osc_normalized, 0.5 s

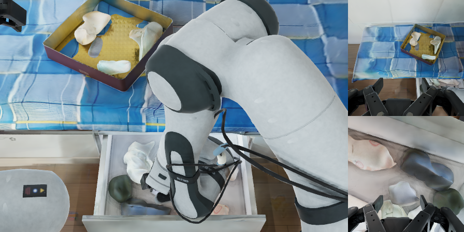R 288 29 -218, 8 13 -99, -29 95 10, 85. L 347 338 344, 48 0 -88, 0 -100 0, 89. Camera -199 -3 851, 57 1 -82, 2 -100 0

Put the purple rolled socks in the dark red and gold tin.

[0.001, -0.001, -0.002, 0.000, 0.000, 0.000, -0.02, 0.000, 0.000, 0.000, 0.000, 0.000, 0.000, -0.99]
